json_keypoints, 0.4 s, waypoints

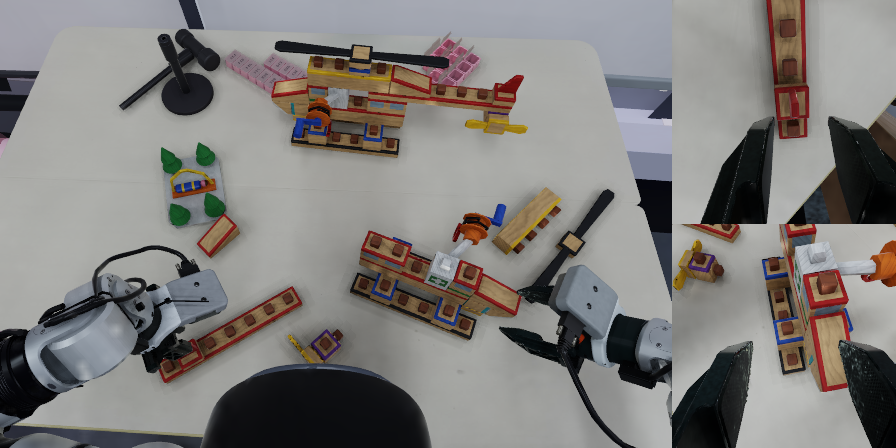R 196 -217 165, 40 65 -64, 85 -53 -1, 49. L 173 193 107, 2 -13 -99, -88 -47 4, 31. Camera 63 -5 700, 42 1 -91, 1 -100 0
{"right": {"points": [148.5, -295.2, 242.1, 167.3, -198.6, 165.3, 225.4, -235.2, 164.3]}, "left": {"points": [170.2, 208.3, 226.2, 150.5, 180.8, 108.3, 195.2, 204.6, 106.2]}}

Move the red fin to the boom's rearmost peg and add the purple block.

{"right": {"points": [148.4, -295.2, 242.0, 166.9, -198.4, 165.1, 225.6, -235.2, 164.2]}, "left": {"points": [168.8, 198.5, 213.8, 146.7, 185.5, 93.9, 189.2, 211.4, 93.6]}}
